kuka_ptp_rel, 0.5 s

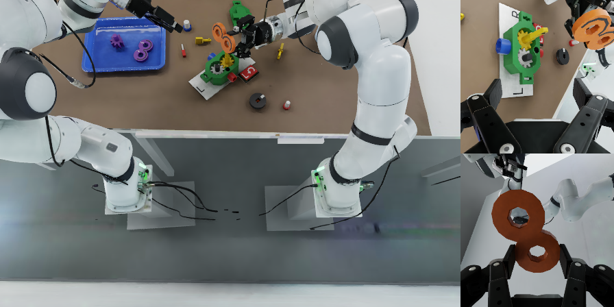R joints 35 29 -18 -117 93 57 -33, 353 13 228, -57 75 34, -47 4 -88, 58. L joints -24 -20 12 -139 -48 111 52, 404 190 223, -12 -73 -67, -58 -50 65, 82. Camera -281 14 1001, 31 -1 -95, 1 -100 1

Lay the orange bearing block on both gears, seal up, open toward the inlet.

R: PTP_REL {A1 -0.05, A2 0.06, A3 0.05, A4 0.06, A5 0.00, A6 -0.04, A7 0.10}
R: GRIP(18.9)
L: PTP_REL {A1 -0.22, A2 -2.77, A3 -0.98, A4 -5.10, A5 -12.63, A6 2.15, A7 -11.45}
L: GRIP(81.7)
